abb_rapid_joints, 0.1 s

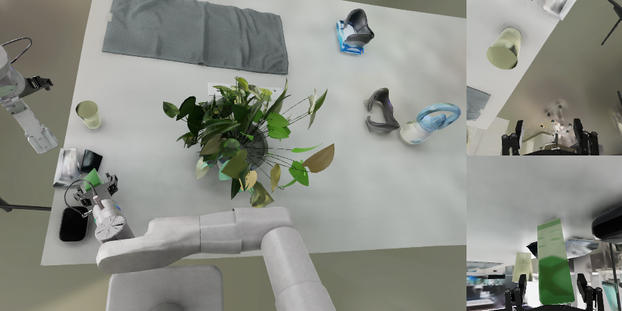R joints 56 -1 -94 -89 -89 -15 63, 405 189 83, 66 39 -64, -51 86 0, 70. L joints -114 43 126 -76 15 -19 -57, 597 331 215, 45 16 -88, -50 86 -10, 69. Camera 153 -17 874, 39 -20 -90, -6 -98 19
T_ROB_R: MoveAbsJ [56.1,-0.7,-93.6,-88.5,-89.4,-14.8,63.0], vmax, fine, tool0;
T_ROB_R: g_MoveTo 69.8;
T_ROB_L: MoveAbsJ [-113.6,43.4,125.5,-76.3,14.9,-19.2,-57.0], vmax, fine, tool0;
T_ROB_L: g_MoveTo 69.5;

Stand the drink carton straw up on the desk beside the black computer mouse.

T_ROB_R: MoveAbsJ [56.3,0.3,-93.2,-91.9,-88.8,-15.2,65.4], vmax, fine, tool0;
T_ROB_L: g_MoveTo 69.6;
